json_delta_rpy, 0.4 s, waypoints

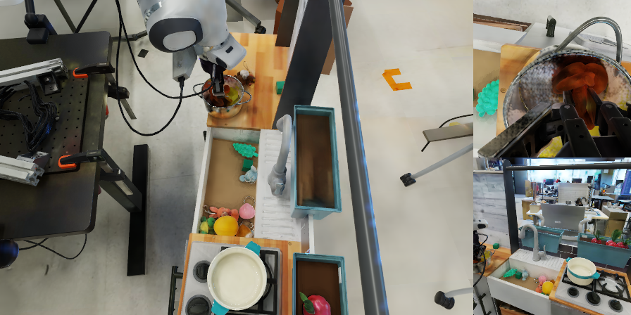R 637 138 49, 5 1 -100, -2 100 1, 17. Camera 647 -460 779, 3 45 -89, 100 -8 -1

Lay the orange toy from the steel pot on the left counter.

{"arm": {"position": {"x": -1.5, "y": -4.7, "z": 74.7}, "rotation": {"roll": 0.3, "pitch": 0.5, "yaw": 0.3}, "grip": 0.00}}
